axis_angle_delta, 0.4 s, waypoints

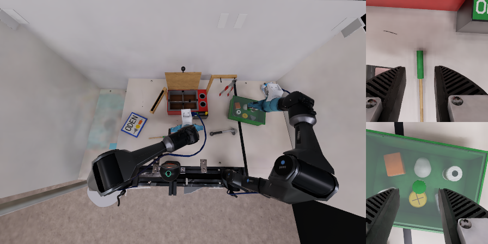R 379 -431 119, 35 -4 -93, -5 -100 3, 45. L 269 -38 60, 36 2 -93, 9 -100 1, 32. Camera 115 -16 691, 28 -1 -96, 2 -100 1

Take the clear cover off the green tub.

right position: 1.1 -0.2 -4.0; rotation: 0.84 0.54 -0.01 1.8; gripper: 4.5
left position: 0.8 0.4 -4.6; rotation: 0.36 0.58 0.73 1.2; gripper: 3.2
